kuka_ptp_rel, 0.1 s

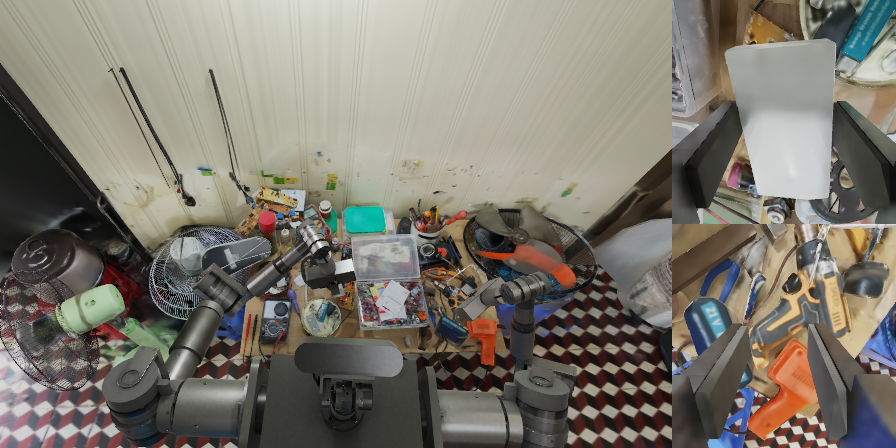R joints 129 -58 -89 -119 44 135 -20, 376 -418 206, 29 1 -96, 62 -76 18, 26. L joints 23 96 137 72 -51 -109 -69, 431 12 160, 8 -18 -98, -19 96 -19, 41. Camera -84 26 1330, 55 0 -83, 4 -100 3

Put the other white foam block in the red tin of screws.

R: GRIP(26.1)
L: PTP_REL {A1 3.57, A2 -5.25, A3 -4.12, A4 3.04, A5 2.56, A6 -0.77, A7 3.69}
L: GRIP(36.6)
